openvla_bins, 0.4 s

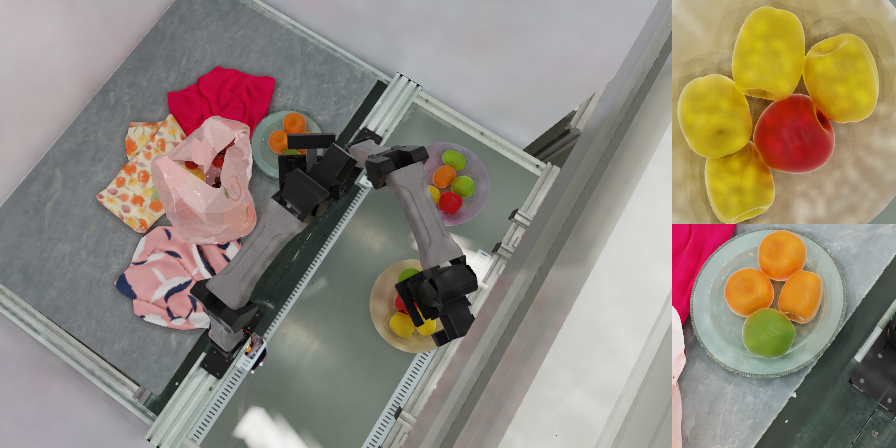R -68 -80 868, -18 -38 91, 98 -6 17, 74. L 180 136 898, -2 31 95, -90 41 -15, 60. Camera 1053, 0 -19 -98

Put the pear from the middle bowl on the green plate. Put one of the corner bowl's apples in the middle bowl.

136 160 109 124 140 139 255 120 136 137 133 126 102 183
